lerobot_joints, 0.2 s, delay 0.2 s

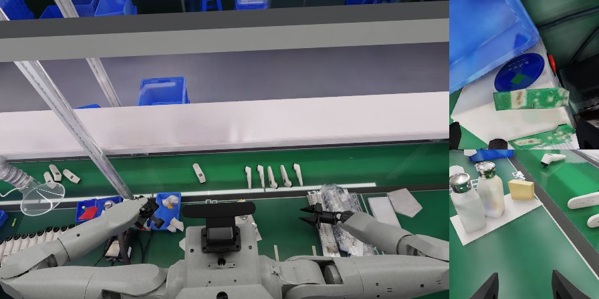R joints 23 -93 30 100 -57 37 38, 354 -393 163, 33 87 -37, 94 -35 1, 41. L joints 44 81 -77 -123 -35 15 70, 388 384 160, 14 21 -97, -81 59 1, 89. Camera -88 -16 1400, 57 -1 -82, -5 -100 -2
{"right_j1.pos": 23.2, "right_j2.pos": -92.8, "right_j3.pos": 29.9, "right_j4.pos": 100.4, "right_j5.pos": -57.5, "right_j6.pos": 37.5, "right_j7.pos": 38.1, "right_grip.pos": 46, "left_j1.pos": 43.7, "left_j2.pos": 81.0, "left_j3.pos": -77.0, "left_j4.pos": -122.8, "left_j5.pos": -35.2, "left_j6.pos": 14.9, "left_j7.pos": 70.1, "left_grip.pos": 99}

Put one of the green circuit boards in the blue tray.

{"right_j1.pos": 23.2, "right_j2.pos": -92.8, "right_j3.pos": 29.9, "right_j4.pos": 100.4, "right_j5.pos": -57.5, "right_j6.pos": 37.5, "right_j7.pos": 38.1, "right_grip.pos": 47, "left_j1.pos": 41.5, "left_j2.pos": 80.5, "left_j3.pos": -78.6, "left_j4.pos": -119.8, "left_j5.pos": -40.0, "left_j6.pos": 17.8, "left_j7.pos": 65.9, "left_grip.pos": 100}
